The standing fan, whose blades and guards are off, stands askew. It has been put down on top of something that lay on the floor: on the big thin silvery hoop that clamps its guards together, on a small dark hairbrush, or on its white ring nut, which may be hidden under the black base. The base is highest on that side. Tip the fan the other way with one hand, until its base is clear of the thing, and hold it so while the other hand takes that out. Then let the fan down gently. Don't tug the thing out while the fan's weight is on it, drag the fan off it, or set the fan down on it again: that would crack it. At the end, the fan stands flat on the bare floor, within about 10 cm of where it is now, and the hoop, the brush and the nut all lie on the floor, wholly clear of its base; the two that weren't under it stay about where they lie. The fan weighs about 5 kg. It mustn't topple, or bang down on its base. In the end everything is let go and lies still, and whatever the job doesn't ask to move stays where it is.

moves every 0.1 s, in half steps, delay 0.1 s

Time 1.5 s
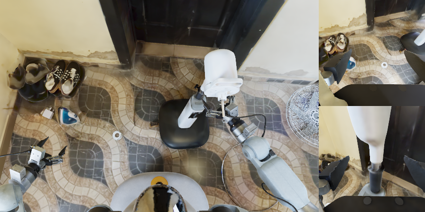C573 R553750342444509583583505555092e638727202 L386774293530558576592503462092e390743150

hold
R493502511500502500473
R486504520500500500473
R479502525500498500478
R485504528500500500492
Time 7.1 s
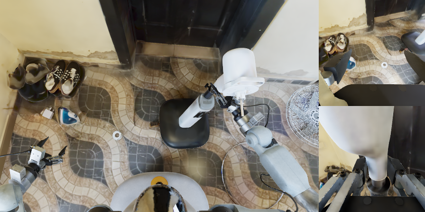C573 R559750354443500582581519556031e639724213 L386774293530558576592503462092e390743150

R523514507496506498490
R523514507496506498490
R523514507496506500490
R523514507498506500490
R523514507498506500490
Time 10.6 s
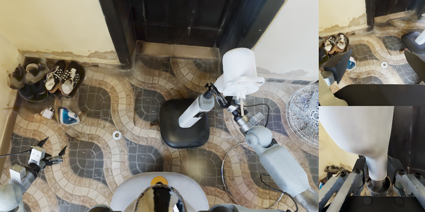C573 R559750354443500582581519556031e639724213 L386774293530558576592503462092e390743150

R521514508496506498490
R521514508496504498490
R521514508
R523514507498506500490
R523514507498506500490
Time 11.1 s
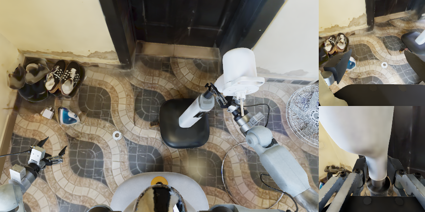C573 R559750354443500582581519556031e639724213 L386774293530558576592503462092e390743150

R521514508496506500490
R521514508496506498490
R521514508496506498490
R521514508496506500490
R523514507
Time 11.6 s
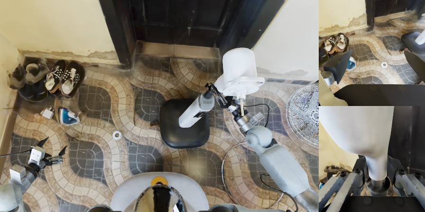C573 R559750354443500582581519556031e639724213 L386774293530558576592503462092e390743150

R523514507
R521514508 L498502500e500502500
R521514508 L492510501500498498500e502508502
R523514507 L482520502502494496500e504518502
R523514507 L474534505501492494500e506528503
R521514508 L466548506501490490500e507538507
R521514508 L465560508501488488500e509546511
R521514508 L465574508501488488500e512554513
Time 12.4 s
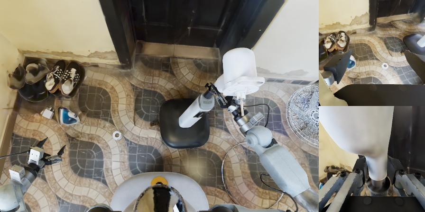C573 R559750354443500582581520556031e639724213 L381782294529556577594498467092e391750152

R521514508 L471590511500488486500e512560517
R521514506 L480606514498488482500e515566522
R521514508 L492620519496490482500e514570531
R521514508 L509632525496492482500e516574536
R523514507 L530642531494496481500e517576544
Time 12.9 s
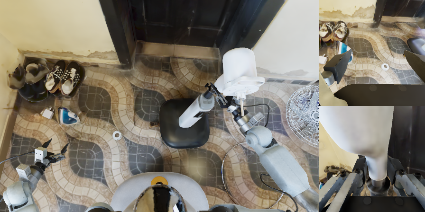C573 R559750354443500582581520556031e639724213 L377807298529554579596485475092e395765157

R523514507 L553652538493500479500e518578552
R521514506 L574654546492504481500e519578560
R521514506 L598656549490508483500e520576566
R521514508 L623648554490512485500e521572574
R523514507 L645646556490518487500e524568582
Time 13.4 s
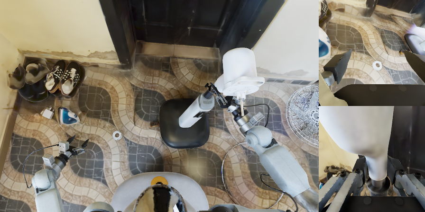C573 R559750354443500582581520556031e639724213 L395845309539554574591469474092e399784172

R523514507 L662634558491522491500e523564590
R521514508 L671622554491526495500e523558596
R521514508 L681608549494532499500e522550600
R521514508 L680598543494534503500e522542604
R521514506 L673586536497536506500e522534606
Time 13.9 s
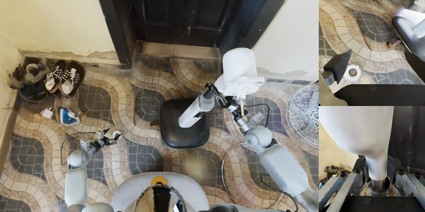C573 R559750354443500582581520556031e639724213 L437876323557556559582464455092e405799195

R523514505 L662574529499538508500e522526606
R521514508 L648568523500540514500e523518608
R521514508 L629562519502540518500e520510604
R521514508 L611552515504538520500e520502600
R523514507 L586550512505536522500e519496594
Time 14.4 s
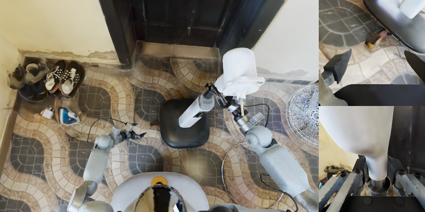C573 R559750354443500582581520556031e639724213 L476893330567564538565473429092e411804221

R523514505 L566544514507536523500e518490588
R521514506 L546540517509534523500e518486584
R521514508 L528534519509530523500e515484575
R521514508 L514530518509526523500e514482565
R521514508 L507524521509522521500e513482557
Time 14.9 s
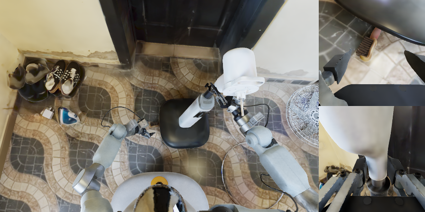C573 R559750354443500582581520556031e639724213 L489903333562575523545490411092e415801242

R523514507 L500518520508520517500e512484549
R521514506 L496514517506516515500e508486537
R521514506 L493512513503510512500e505490528
R521514508 L497506508503506506500e504494516
R521514508 L498504504e501498506
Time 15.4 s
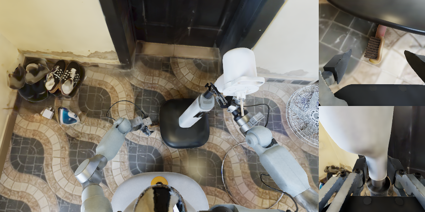C573 R559750354443500582581520556031e639724213 L490906338555581519533500406092e417798252

R523514507
R521514506
R521514506
R523514507
R523514507
R521514508
R521514508
R523514507
R521514506 L506516501500500500491
R521514506 L510530503500500500491
R521514508 L510534501498500502493
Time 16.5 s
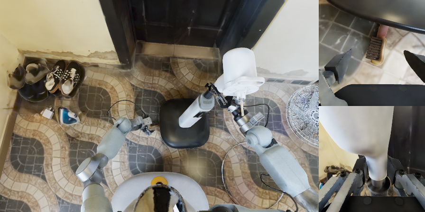C573 R559750354443500582581520556031e639724213 L491908338555581520532501405089e419798254

R521514508 L500528500498500502495
R523514507 L500520502
R523514507 L498518500
R521514506 L502516500
R521514508 L500510500
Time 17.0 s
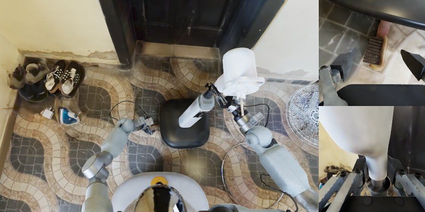C573 R559750354443500582581520556031e639724213 L492914339555581519532500405082e425798257

R521514508 L498504500500498500460
R521514506 L496502500500500500460
R523514507 L498502498500500500460
R523514507 L498502498500500500460
R521514508 L500500498500500500472
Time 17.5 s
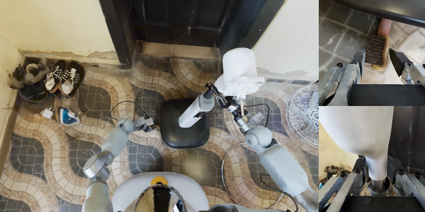C573 R559750354443500582581520556031e639724213 L492914339555581519532500405041e426798257

R521514508 L498500498500500500476
R521514506 L500500498500500500476
R521514506 L498500500500500500476
R521514508 L488494501
R523514507 L480488502
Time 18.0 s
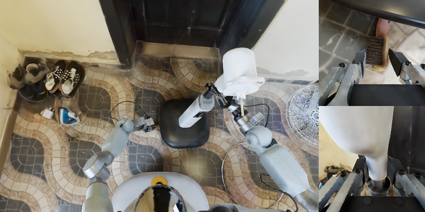C573 R559750354443500582581520556031e639724213 L492914339555581519532500405039e426798257

R523514507 L484490504
R521514506 L498494502
R521514506 L506498499
R521514508 L504498500
R523514507 L504498500
R523514507
R521514508
R521514506
R521514506 L480498502
R523514507 L458498505
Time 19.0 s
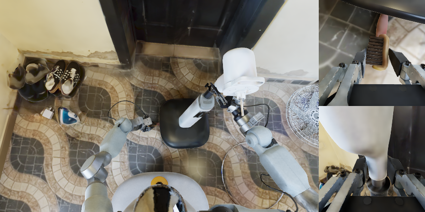C573 R559750354443500582581520556031e639724213 L490913339555581519532500405039e423798256

R523514507 L439498509
R521514508 L435498512
R521514506 L439496511
R521514506 L439496511
R521514508 L439496511
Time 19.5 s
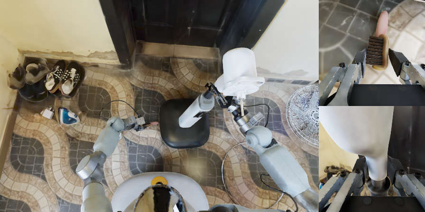C573 R559750354443500582581520556031e639724213 L477912340556581519532500405039e418796257

R523514507 L439496511
R523514507 L439498511
R521514506 L437500511
R521514506 L443508511
R521514508 L447514510
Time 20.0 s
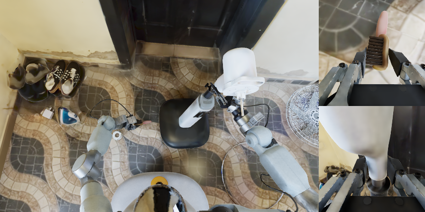C573 R559750354443500582581520556031e639724213 L464912342556581519532500405039e415794258

R521514508 L466516504
R523514507 L484514502
R521514506 L496506500500500502530
R521514506 L496502502500500502530
R521514508 L498500502500500502526
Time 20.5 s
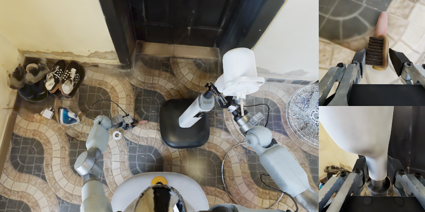C573 R559750354443500582581520556031e639724213 L459914343555581519533500405050e418793261

R521514508 L494502499500500502510
R523514505
R523514507 L494504499
R521514508 L496502498
R521514508
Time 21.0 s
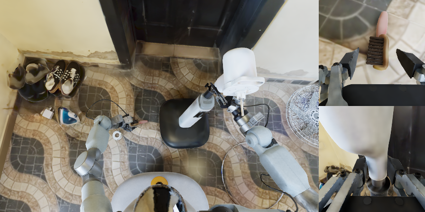C573 R559750354443500582581520556031e639724213 L458914343555581519533501405068e416793261

R521514508 L498482500
R521514506 L492468497
R521514506 L488436497
R523514507 L494410497
R521514508 L496406498
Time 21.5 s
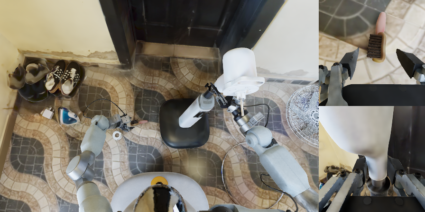C573 R559750354443500582581520556031e639724213 L455907341553582519533500406068e408791255

R521514508 L502414498
R521514506 L506450499
R521514506 L506480501
R521514508 L506498499
R523514507
